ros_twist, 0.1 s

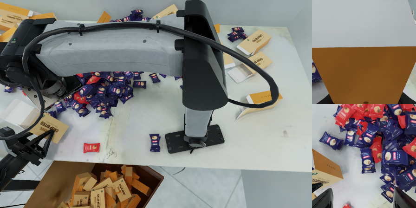R 156 -24 200, 38 30 -88, 55 -83 -5, 63. L 97 78 80, 78 -59 -20, -52 -79 32, 40. Camera -121 -246 599, 43 -7 -90, -18 -98 -1

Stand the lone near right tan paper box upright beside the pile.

right_twist: {linear: {x: 0.037, y: -0.134, z: -0.014}, angular: {x: -0.03, y: 0.10, z: -0.42}}
right_gripper: {position: 0.064}
left_twist: {linear: {x: -0.007, y: 0.010, z: -0.009}, angular: {x: 0.39, y: -0.24, z: 0.08}}
left_gripper: {position: 0.038}
